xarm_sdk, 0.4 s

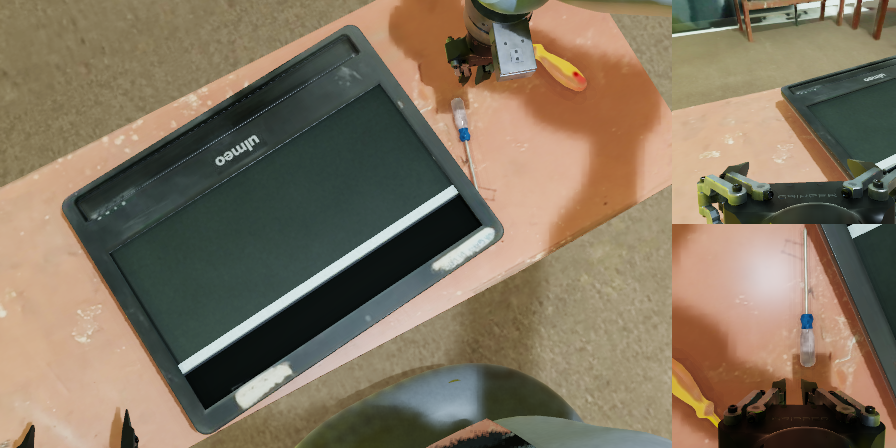R 494 -285 34, 0 0 -100, 30 95 0, 17. L 297 329 136, 78 -23 -59, -28 -96 1, 103. Camera 175 70 1095, 20 -10 -97, -43 -90 0
right.set_servo_cartesian([494.4, -285.4, 33.6, -179.9, -0.1, 162.6])
right.set_gripper_position(138)
left.set_servo_cartesian([297.5, 328.6, 136.1, 179.5, -54.0, -15.7])
left.set_gripper_position(850)

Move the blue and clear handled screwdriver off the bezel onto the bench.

right.set_servo_cartesian([466.3, -261.6, 41.9, -180.2, -0.3, 163.3])
right.set_gripper_position(297)
